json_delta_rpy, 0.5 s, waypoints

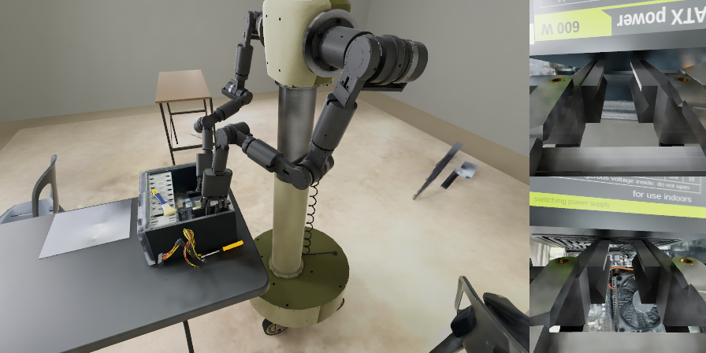R 422 -43 133, 19 59 -78, 98 -6 19, 19. L 424 74 164, 19 -11 -98, -98 6 -19, 20. Base. Camera 502 885 876, -28 -78 -56, -94 34 0

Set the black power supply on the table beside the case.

{"right": {"position": {"x": 0.1, "y": 3.9, "z": 6.1}, "rotation": {"roll": 1.2, "pitch": -0.6, "yaw": 0.2}, "grip": 0.25}, "left": {"position": {"x": 0.2, "y": -3.3, "z": 3.3}, "rotation": {"roll": -1.2, "pitch": -0.3, "yaw": -0.6}}}
